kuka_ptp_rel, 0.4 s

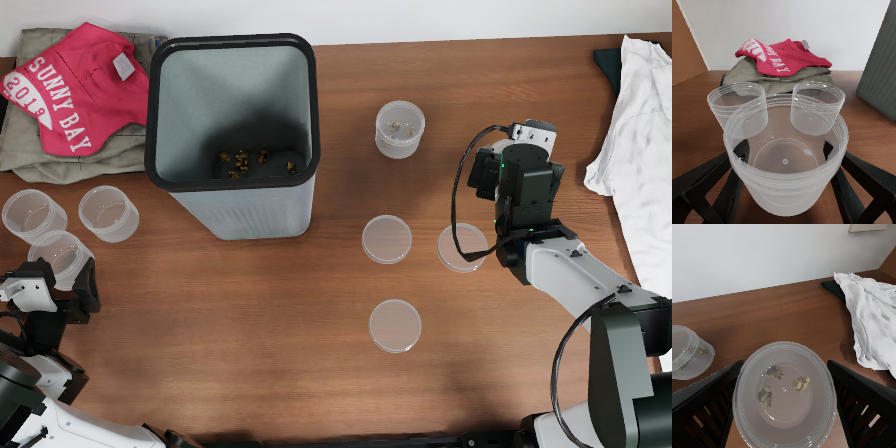R joints 5 95 44 17 19 11, 439 -263 114, 81 -25 -53, -29 -96 1, 83. L joints 56 118 28 65 57 21, 313 462 47, 97 -6 -23, -5 -100 4, 79. Camera 26 37 922, 36 -1 -93, -4 -100 0

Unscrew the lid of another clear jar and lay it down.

R: PTP_REL {A1 3.87, A2 -13.69, A3 -6.03, A4 -8.50, A5 -4.98, A6 -1.14}
R: GRIP(42.8)
L: PTP_REL {A1 0.07, A2 5.22, A3 1.47, A4 5.16, A5 0.43, A6 -0.27}
L: GRIP(95.2)
